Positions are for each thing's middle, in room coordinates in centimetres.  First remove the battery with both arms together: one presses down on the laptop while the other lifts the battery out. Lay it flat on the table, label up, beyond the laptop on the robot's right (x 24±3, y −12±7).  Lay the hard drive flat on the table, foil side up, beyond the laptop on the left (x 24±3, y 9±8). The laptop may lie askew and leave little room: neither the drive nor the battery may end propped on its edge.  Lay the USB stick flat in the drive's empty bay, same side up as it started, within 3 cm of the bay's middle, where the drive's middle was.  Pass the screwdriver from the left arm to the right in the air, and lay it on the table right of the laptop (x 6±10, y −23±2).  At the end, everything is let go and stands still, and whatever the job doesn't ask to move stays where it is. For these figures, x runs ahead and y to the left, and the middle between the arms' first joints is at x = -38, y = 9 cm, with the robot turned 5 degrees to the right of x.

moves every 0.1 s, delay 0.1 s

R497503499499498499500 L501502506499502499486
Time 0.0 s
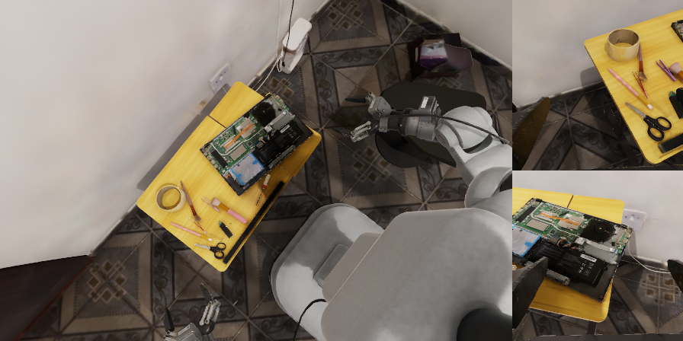C579 R557691324424555535542500591101e662656221 L449693200454558567583502556100e565649107

R494506499499496497500 L502504512498504499486
R487514498498491494493e522493544 L504508525496509498475
R481519496497488491493e525492562 L506513534495512497482e443500479
R476527494496484487491 L508516548493517497474e419501479
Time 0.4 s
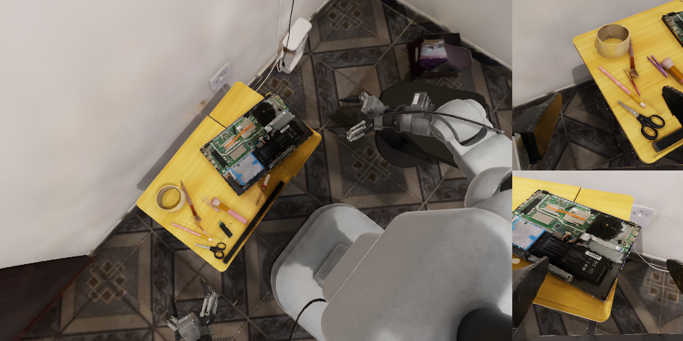C579 R553694324425561527534500594098e666655233 L450695207461562568587502549079e555651104

R470529493496481486495 L512522555490520495482
R468531495497479485494 L511520560490521496474
R469532495498479485500e499452627 L510519561491521497482
R471534495500479483494 L512524557488522499474
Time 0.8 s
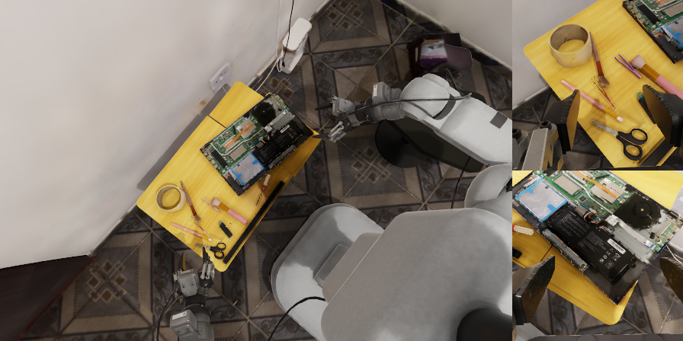C579 R540705321434575505508500600090e668650271 L454703229483572567597501524050e516649100

R474536495501479482495 L510525555487521500483e377459548
R475534497502480483500 L509525556487522500475e389461567
R476534500504479483500e430462581 L507528561485524501482e393460588
R477535501506477482500e418460576 L504532567483527503475e394452611
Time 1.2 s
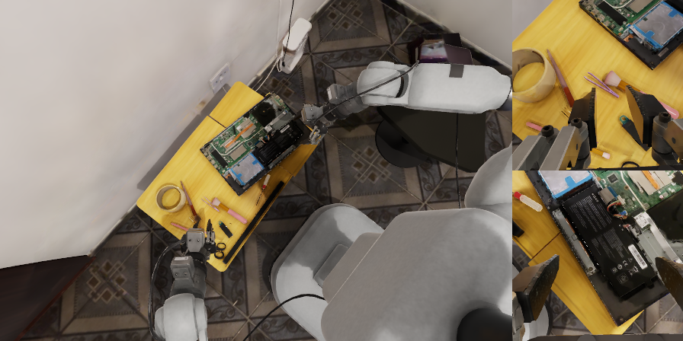C579 R528718316451587489480501598084e653632313 L461710251502579561600499498017e474638116

R479539506509473478500e401454575 L500536573480530506484e397446634
R484542512512470475500e387445573 L497539575477534509493e408443650
R488545518516466472500e375441568 L490540575476537513500e423441662
R494542528519466472500e375439558 L481540568476537517500e443439661
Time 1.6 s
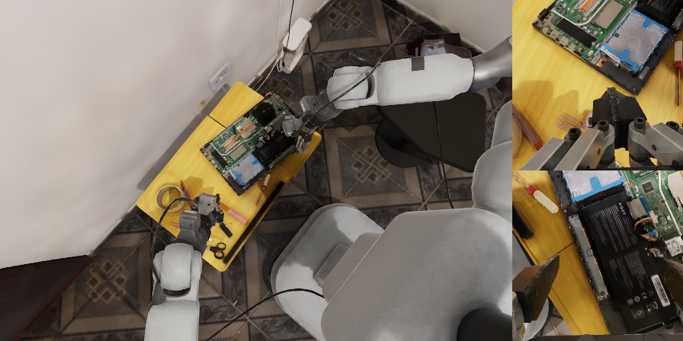C579 R520725309461590481464504593084e636629325 L470717269518583552597494476000e457635140

R499538538522467473500e379438546 L473536559478535519500e467442651
R504528545522474478500e401442532 L472529546483528518500e493456622
R506517546519481484500e427452519 L480525534488521513500
R505506533511492492500e464471507 L492524522491516508500
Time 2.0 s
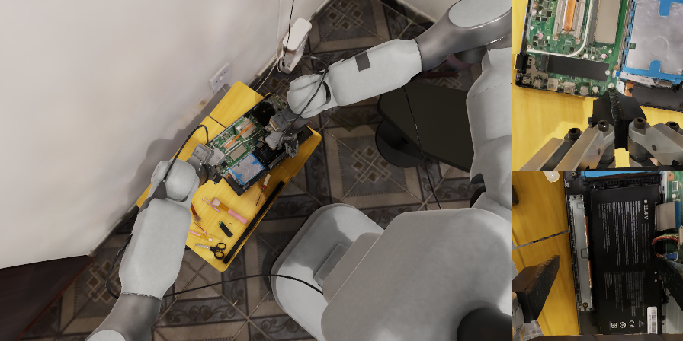C579 R516736311487598488438502578084e607619337 L467730291518596522578500437000e445620189

R503502512503499497500 L495519520494513507500
R502501502 L494512514496508505500
L496509509497506503500
Re495491501 L496504504499503502500
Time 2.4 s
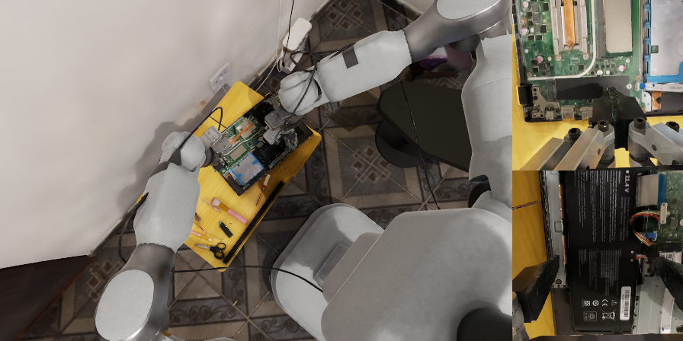C579 R517737317492599493434500576084e599612339 L467736298514598512566500425000e451619207

Re495491501 L497501501e501495505
L497500499e500494502
hold
hold
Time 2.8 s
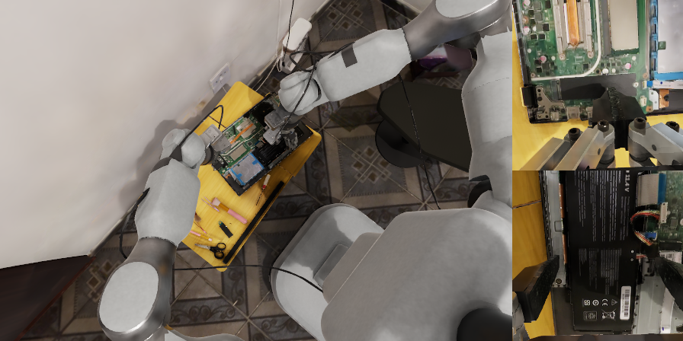C579 R517737317492599493434500575084e598611339 L466737298513599511565500424000e452618210

hold
hold
hold
hold
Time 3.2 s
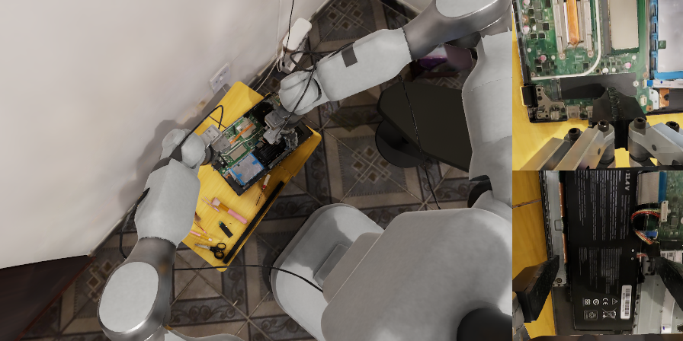C579 R518737317492599493435500576084e598611339 L466737298513599511565500424000e452618210

hold
L501503501
L501507502
L501508501
L500510500
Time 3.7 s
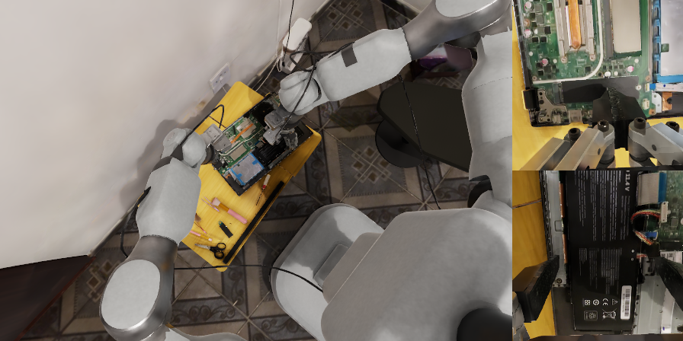C579 R517737317492599493435500576084e598610339 L466738299513599511565500424000e452618211

L500511501
L500511501
L499508500
L499505499
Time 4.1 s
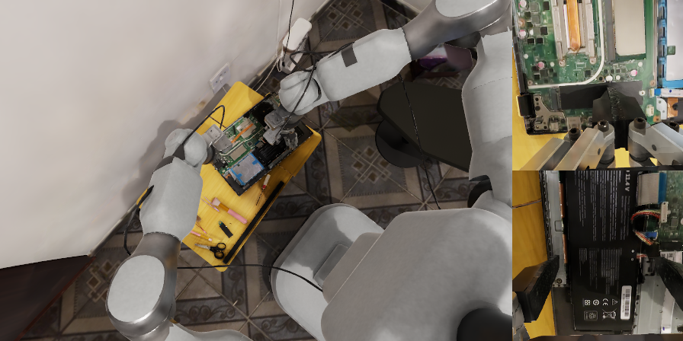C579 R517737317492599493435500576084e598610339 L466740300513599511565500424000e453620212

L499503498
L499502498
L499502498
L499502498
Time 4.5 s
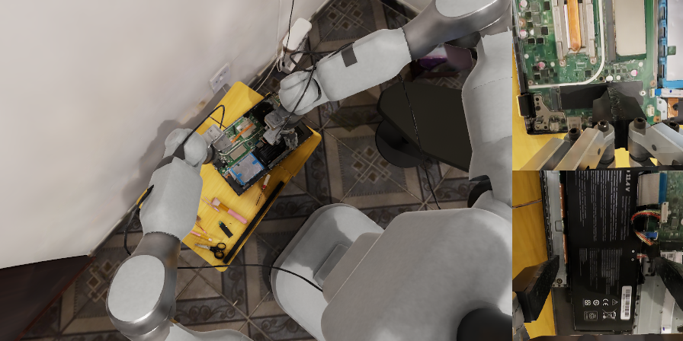C579 R517737317492599493435500576084e598610339 L466740300513599511565500424000e453620212

L499502498
L499502498
L499502498
L499502498
L499502498
L499503498
L499503498
L499503499
L499503498
L499503498
R501502500 L499503498
R502505500 L499503498
R504506500500499501500 L499503498
R505507500e495492500 L499502498
R505506500e492489501 L499502498
R504505501 L499502498
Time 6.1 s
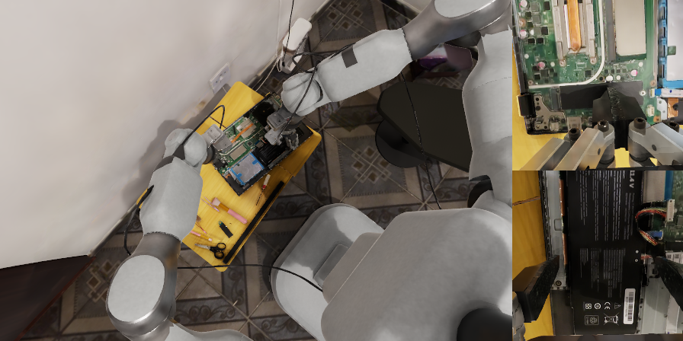C579 R518739317491599493434499575084e597610339 L466740300513599511565500424000e453620212

R502505501 L499502498
R502506501 L499502498
R501505499e490492500 L499502498
R501505500e487490500 L499502498
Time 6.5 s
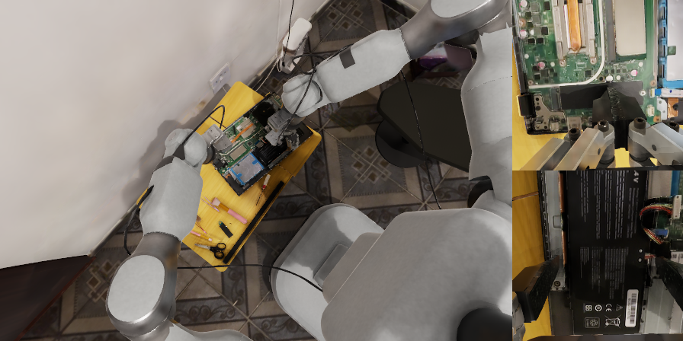C579 R519741317491599493434500575084e595608339 L466740300513599511565500424000e453620212

R501505502 L499502498
R502504502 L499502498
R500500500 L499502498
L499502498
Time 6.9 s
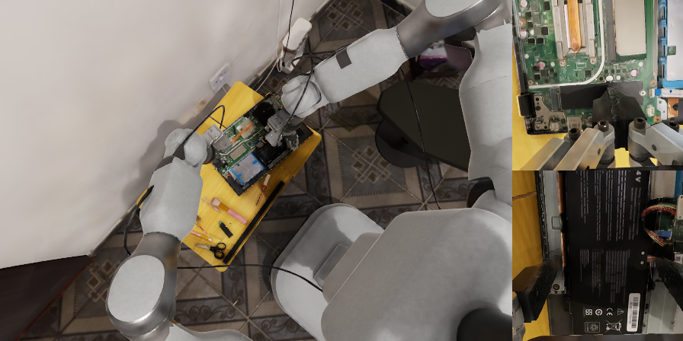C579 R519742317491599493434499575084e592606339 L466740300513599511565500424000e453620212

R501499500 L499502498
L499502498
L499502498
L499502498
L499503498
R501497500 L499503498
R501495500 L499503499
R500496500500500500464 L499503499
R500499500500500500464e497494500 L499503498
R501500500500500500473e496495500 L499503498
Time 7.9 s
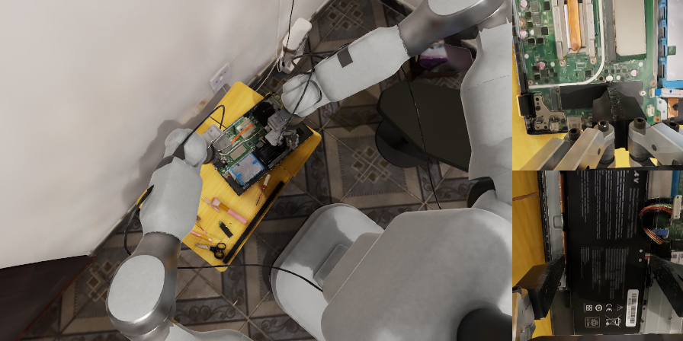C579 R519740317491599493434500575068e593605339 L466740300513599511565500424000e453620212

R500500500500500500488 L499502498
R500500500500500500488 L499502498
R500500500500500500488 L499502498
R500499500 L499502498
R500497500 L499502498
R500494500 L499502498
R500491500e494484499 L499502498
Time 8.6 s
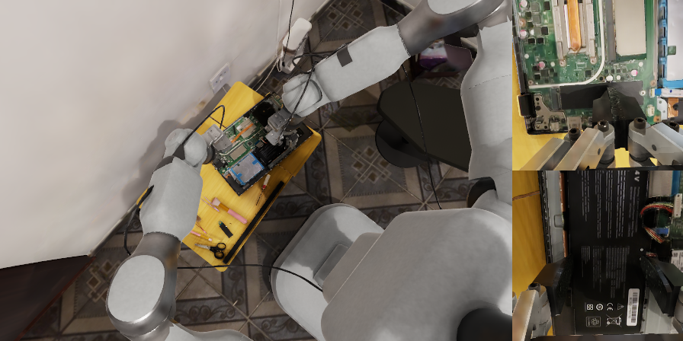C579 R519740317491599493434499575060e592603339 L466740300513599511565500424000e453620212

R499483499e495478499 L499502498
R498478500 L498502498
R499481500 L498503499
R500485500 L498503499
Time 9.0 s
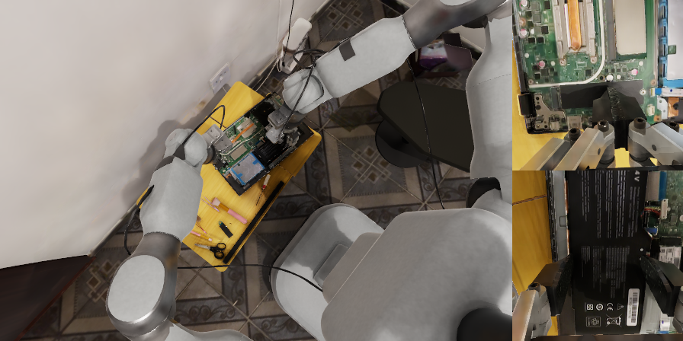C579 R519734317491599493434499575061e591597339 L467740300513599511564500424000e453620212

R500492500e497487498 L498503498
R499497500e495490499 L498502498
L498502498
L498501498
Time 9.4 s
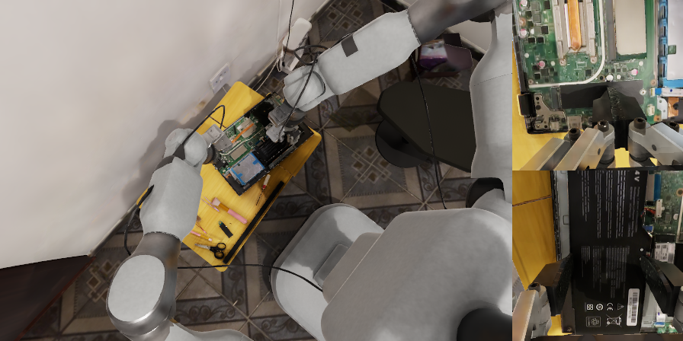C579 R519731317492599493434500575061e591594338 L467740300513599511564500424000e453620212

L498501498
L498501498
L498501498
L498502498
L498502498
R493500505 L498499498
R486500510500499500490 L498496498500500499500
R471500524 L500489498501500498514
R459500534501498500490e463500494 L502482500502500498513
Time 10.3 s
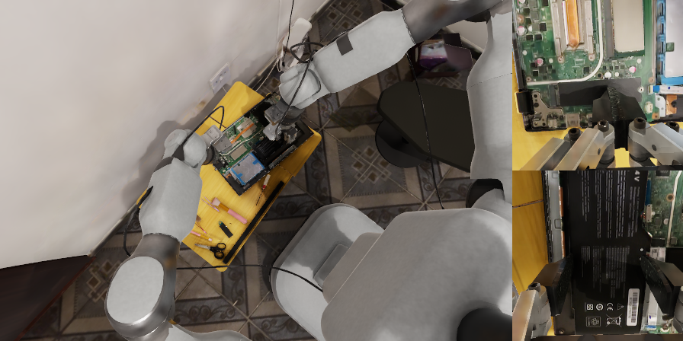C579 R515731319492599492433500575061e587594338 L466740299514598511565500424001e452620211

R450499543e458503492 L511482500503500497532
R450499545501499500490 L517485498503500496524
R450500546501499500490 L525492493503500495536
R448500547 L529495492504501496525
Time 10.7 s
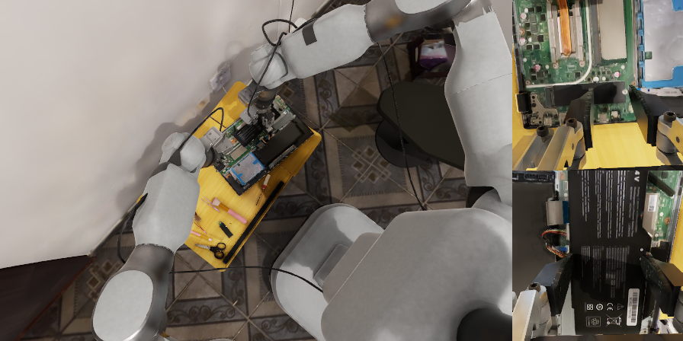C579 R497731333493599491431501572061e571596334 L470735298517597515565500424034e450618206

R450502545502500501490 L533497491503501496537
R453504544502500501490e462537482 L535498490503501495526
R466512535e469541482 L532497491503501495521
R474517527 L529498490502500496510e497498492
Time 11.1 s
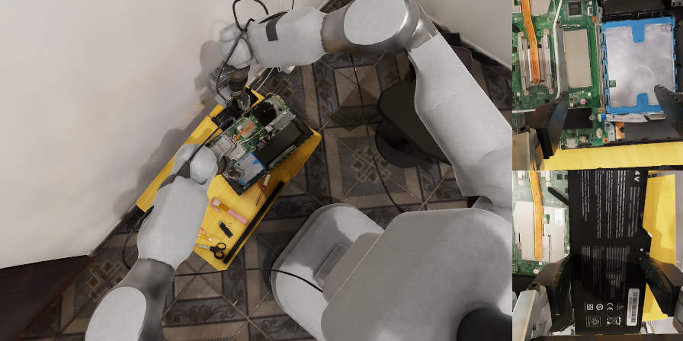C579 R478732347493599492429500570061e555607327 L481734294522596519564500423074e448619200

R489521516 L522498495502500497505e498495498
R495521510 L513499495
R500517505 L504499498
R501513503 L502498499
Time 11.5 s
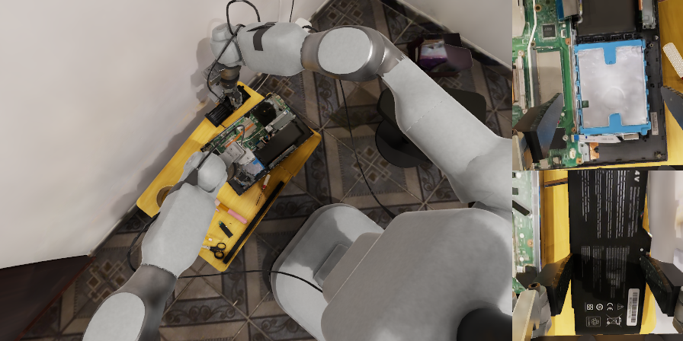C579 R472740352492599493429499571061e547618322 L489734292525595521564500423081e447618199

R501507502
R501504502 Le500488507
Le500488507
L498499501
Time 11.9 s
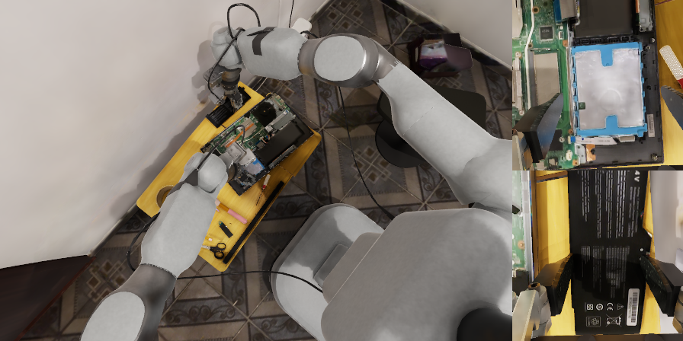C579 R472743352492599493430499571061e547621320 L489734292525594521564500423081e447617199

hold
hold
hold
hold
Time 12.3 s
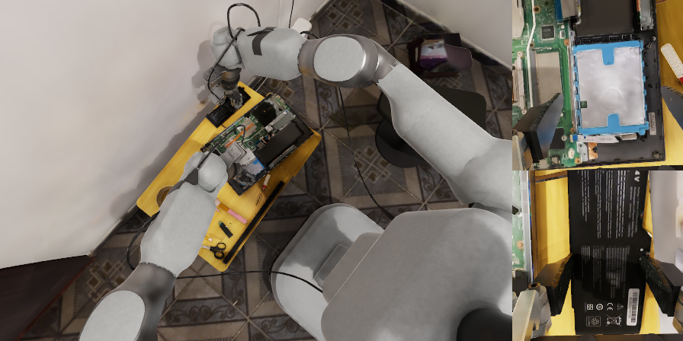C579 R472743352492599493430499571061e546621320 L489734292525595521564500423081e447616200

hold
hold
hold
hold
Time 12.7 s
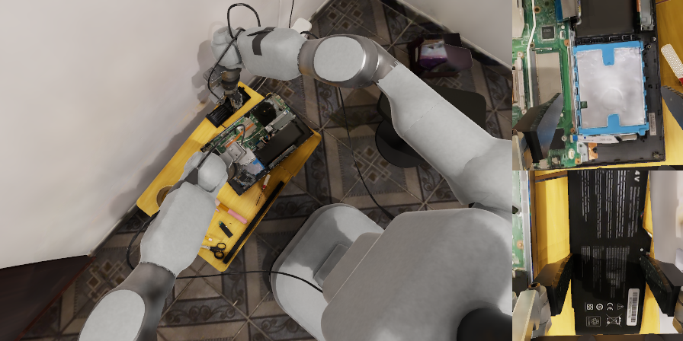C579 R472743352492599493430499571061e546621320 L489734292525594521564500423081e447615200

R500500500500500500514
R500500500500500500507
R500500500500500500505
hold
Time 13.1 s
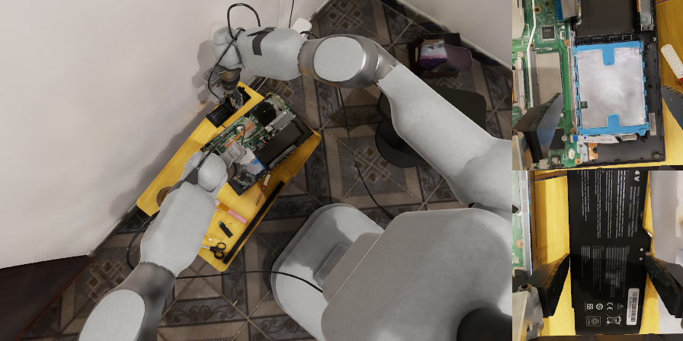C579 R473743353492599493430499571068e546621320 L489733292525594521564500423081e447615200

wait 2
R500496499 L500501500
R500492499 L501502500
R500483500 L501505500
R500477501 L502508500
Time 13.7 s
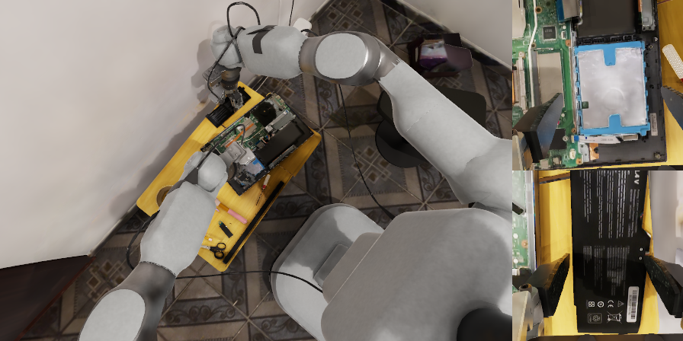C579 R473740352492599493430500571068e547619322 L489734292525594521564500423081e447615200

R503472500 L503510499e502498507
R506471499 L503510499e502497507
R512470498 L501509499
R514470496e526476516 L500508500501500500500
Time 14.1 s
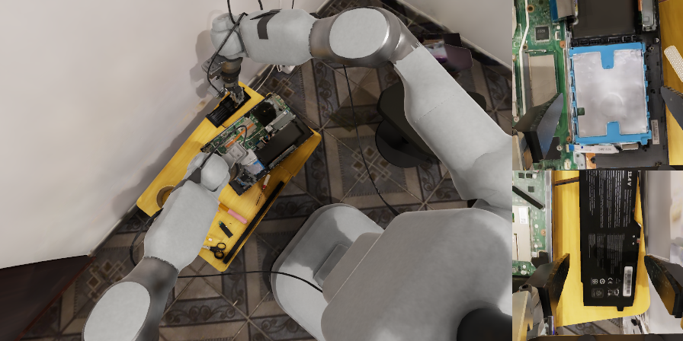C579 R474730353492599493430499571068e552610326 L490737293525594521564500423081e448616202

R513478496e523484512 L502507499
R506485493 L501506498
R502493495 L500503499e501497504
R500497499 L499502499e501496504
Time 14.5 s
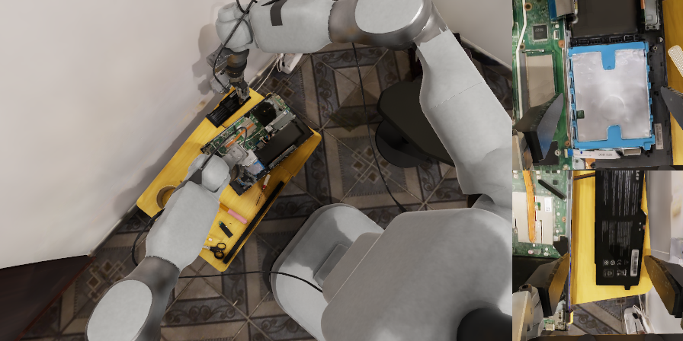C579 R479722352492599493430499571068e559603330 L491739293526594522564500423081e448617203

hold
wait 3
L501502500
L501505500499499499500
L502507500
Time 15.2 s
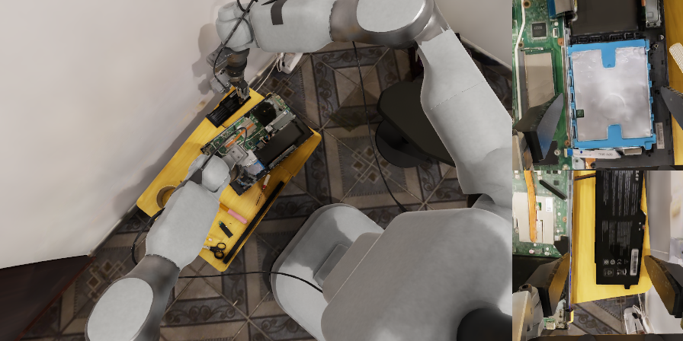C579 R479722352492599493430499571068e559603330 L490740293525594522564500423081e449616204

L502507500
L502506500
L501506499
L501506499
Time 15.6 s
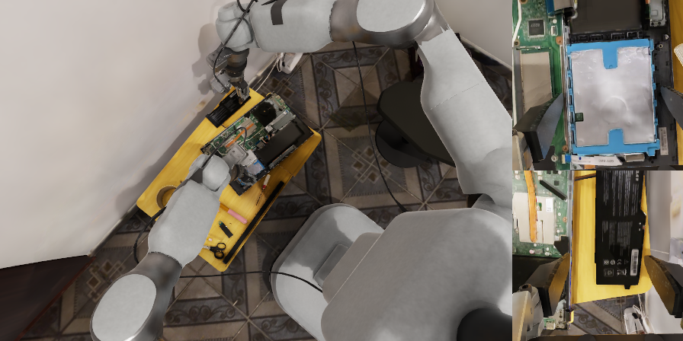C579 R479722352492599493430499571068e559603330 L491741293526594522565500424081e449617204

L500500500
L500500500
hold
hold
hold
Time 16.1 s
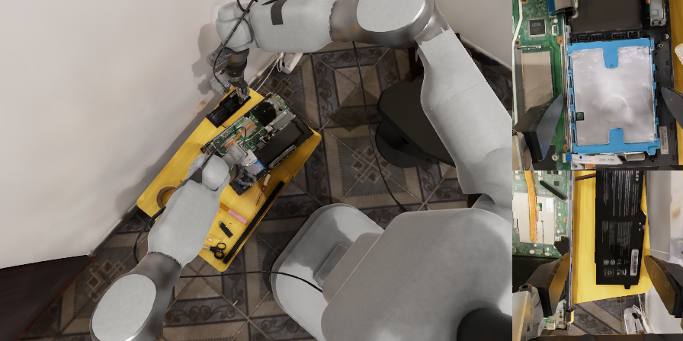C579 R479722352492599493430499571068e559603330 L490741293526594521565500424082e449617204

L501498499
L501497499
L501498499501501500500
L501500499
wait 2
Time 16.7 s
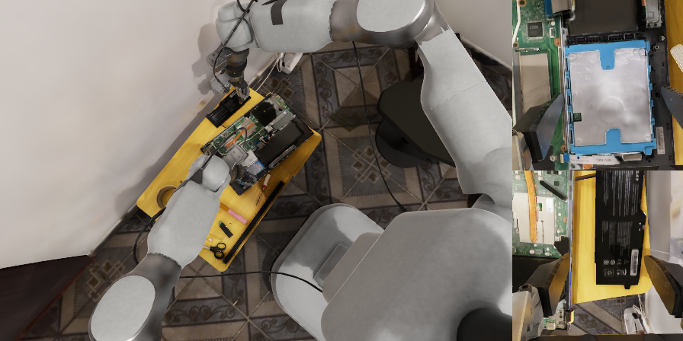C579 R479722352492599493430499571068e559603330 L491741293526594522564500423082e449617204

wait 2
L499502499
L498504499499500501500
L498505499
L499505500
L500506500
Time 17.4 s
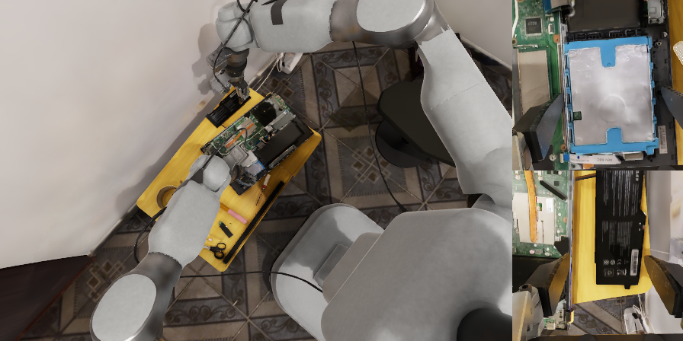C579 R479722352492599493430499571068e559603330 L490742292525594521564500423082e449617204

L500506500
L500504500
hold
L500500500
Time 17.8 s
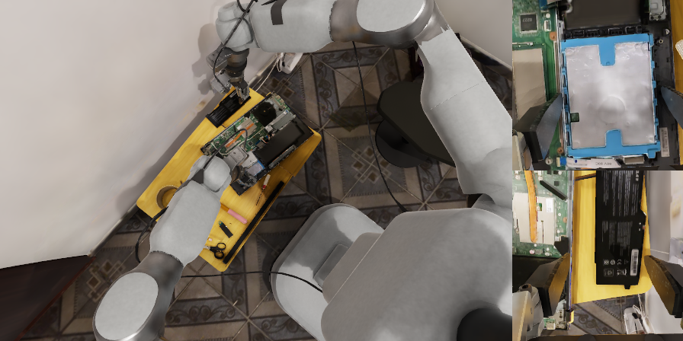C579 R479722352492599493430499571068e559603330 L491743292526594521564500423082e449618205

hold
L500499500
L500498499
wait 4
R506499496498499501494 L499499500500500500481
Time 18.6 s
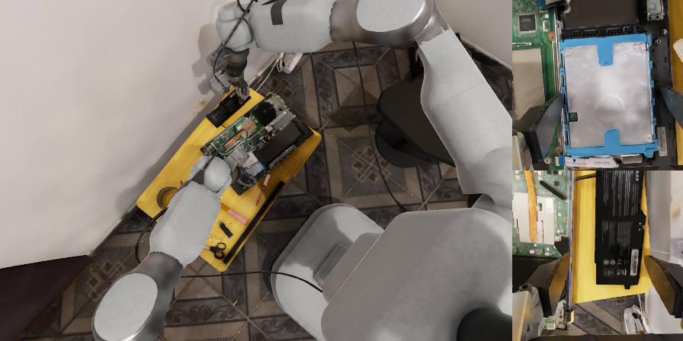C579 R479722352492599493430499571068e560602331 L491743292525594521564500423082e449618204

R511498492497499503494 L499500500500500500481
R523495485493498507488 L501500500500500500486
R531492475489497510491 L503500501500500500488
R541491468486497512487 L504498502500500499488
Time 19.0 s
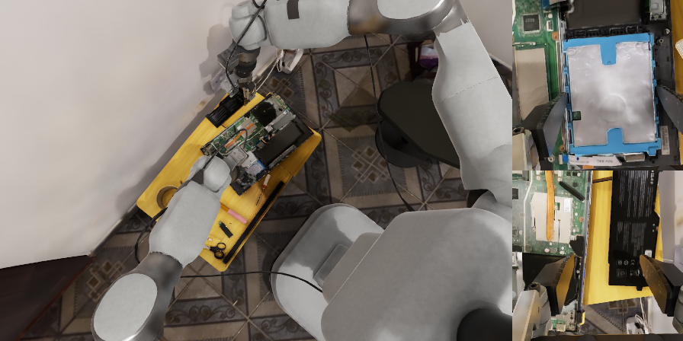C579 R485720348486598486428499570058e571601334 L490743292525594521564500423076e449618205

R545490462485496514491e580507513 L505495503500500499488
R548489460484496515488e582513506 L505486504
R548489459483496515492 L505477504e498483502
R548489460483496514488 L494472507e497479499
